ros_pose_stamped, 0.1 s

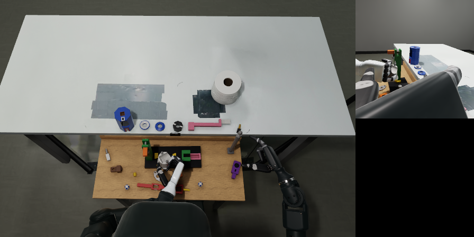R 422 -280 198, 30 95 2, 95 -30 8, 97, tips -13 46 193, -3 161 188, -19 101 133, -40 110 125, -61 122 120. L 414 32 41, 62 57 -54, 57 -80 -18, 57, tips 62 79 160, 54 168 157, 50 112 118, 72 114 107, 94 120 97. Camera 77 -37 1145, 44 2 -90, 5 -100 0
right_pose: {position: {x: 0.4219, y: -0.2798, z: 0.1983}, orientation: {x: -0.547, y: -0.435, z: -0.593, w: 0.401}}
right_gripper: {position: 0.0970}
right_thumb: {thumb_x: -0.0126, thumb_y: 0.0464, thumb_z: 0.1931}
right_index: {index_x: -0.0034, index_y: 0.1609, index_z: 0.1876}
right_middle: {middle_x: -0.0186, middle_y: 0.1006, middle_z: 0.1334}
right_ring: {ring_x: -0.0400, ring_y: 0.1098, ring_z: 0.1254}
right_little: {little_x: -0.0608, little_y: 0.1222, little_z: 0.1201}
left_pose: {position: {x: 0.4140, y: 0.0325, z: 0.0406}, orientation: {x: -0.849, y: -0.227, z: -0.423, w: 0.221}}
left_gripper: {position: 0.0570}
left_thumb: {thumb_x: 0.0618, thumb_y: 0.0785, thumb_z: 0.1599}
left_index: {index_x: 0.0543, index_y: 0.1675, index_z: 0.1571}
left_middle: {middle_x: 0.0503, middle_y: 0.1120, middle_z: 0.1179}
left_ring: {ring_x: 0.0717, ring_y: 0.1141, ring_z: 0.1069}
left_little: {little_x: 0.0941, little_y: 0.1196, little_z: 0.0967}

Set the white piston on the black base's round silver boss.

right_pose: {position: {x: 0.4219, y: -0.2797, z: 0.1983}, orientation: {x: -0.547, y: -0.435, z: -0.593, w: 0.400}}
left_pose: {position: {x: 0.4458, y: 0.0330, z: 0.0442}, orientation: {x: -0.837, y: -0.252, z: -0.425, w: 0.234}}
left_gripper: {position: 0.0363}
